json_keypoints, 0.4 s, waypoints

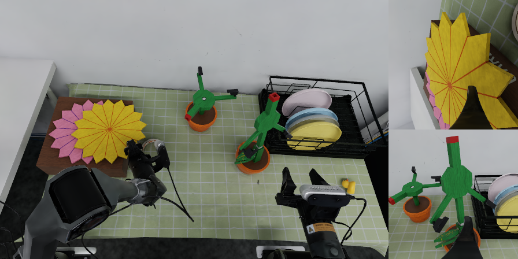R 196 -305 327, 96 -2 -28, -2 -100 -1, 58. L 337 136 119, 74 38 -56, -51 -22 -83, 45. Camera 5 -2 893, 47 -7 -88, -1 -100 8
{"right": {"points": [80.9, -302.2, 360.2, 197.1, -265.7, 327.4, 195.2, -343.6, 326.5]}, "left": {"points": [248.3, 90.4, 186.0, 320.7, 128.7, 92.5, 353.5, 143.1, 146.1]}}

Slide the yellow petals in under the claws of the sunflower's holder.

{"right": {"points": [80.9, -302.5, 360.2, 197.1, -265.7, 327.3, 195.3, -343.6, 326.4]}, "left": {"points": [272.5, 97.7, 172.1, 345.9, 134.0, 79.4, 376.5, 148.8, 128.8]}}
